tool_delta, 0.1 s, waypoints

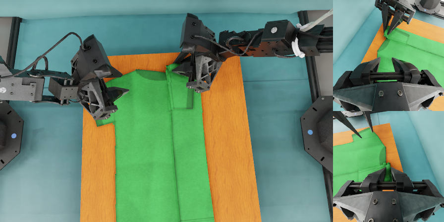R 19 685 314, -71 70 9, 13 1 99, 11. L -119 645 255, 64 71 30, 42 0 -91, 38. Camera 781, -1 96 28, 100 1 0

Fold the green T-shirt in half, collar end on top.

R497495502501498499489 L468473479502501498501
